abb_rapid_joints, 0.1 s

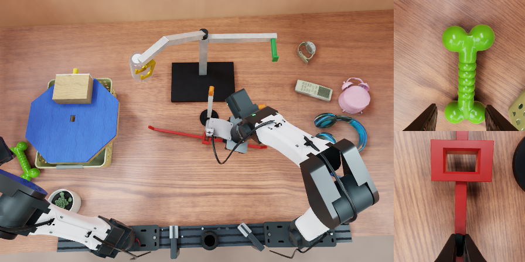R joints 28 103 57 -32 -15 -50, 285 -59 30, 7 31 -95, 98 -20 0, 7. L joints 58 115 92 -59 5 26, 231 596 93, 14 8 -99, 52 -85 1, 39. Camera 33 31 895, 32 0 -95, -2 -100 -1
T_ROB_R: MoveAbsJ [27.7,102.7,57.0,-32.3,-15.0,-50.2], vmax, fine, tool0;
T_ROB_R: g_MoveTo 7.5;
T_ROB_L: MoveAbsJ [57.7,115.2,91.7,-58.6,4.7,26.5], vmax, fine, tool0;
T_ROB_L: g_MoveTo 39.3;

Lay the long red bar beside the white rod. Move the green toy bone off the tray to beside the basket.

T_ROB_R: MoveAbsJ [28.7,103.6,54.3,-30.0,-14.6,-50.3], vmax, fine, tool0;
T_ROB_R: g_MoveTo 0.0;
T_ROB_L: g_MoveTo 39.9;
